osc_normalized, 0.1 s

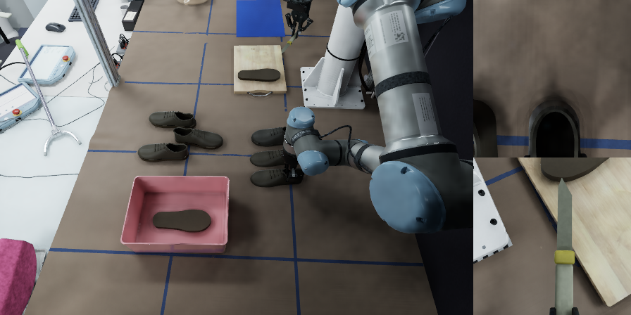R 153 -251 102, 12 23 -97, 88 -47 0, 17. L 220 494 30, 0 0 -100, -4 100 0, 48. Camera 382 1123 1031, 2 -57 -82, -100 -3 -1

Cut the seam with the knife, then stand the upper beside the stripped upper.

[0.000, 0.000, 0.000, 0.000, 0.000, 0.000, 0.99, -0.001, 0.003, 0.000, 0.000, 0.000, 0.000, 0.82]
